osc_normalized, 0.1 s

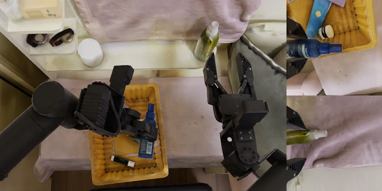R 440 -197 242, 99 2 -16, 0 -100 -7, 60. L 278 1 89, -14 -44 -89, -15 -88 46, 41. Camera 165 -4 950, 25 1 -97, -2 -100 -2

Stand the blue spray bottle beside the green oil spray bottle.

[0.000, 0.000, 0.000, 0.000, 0.000, 0.000, -0.12, 0.000, 0.007, -0.009, 0.007, 0.000, -0.001, 0.53]
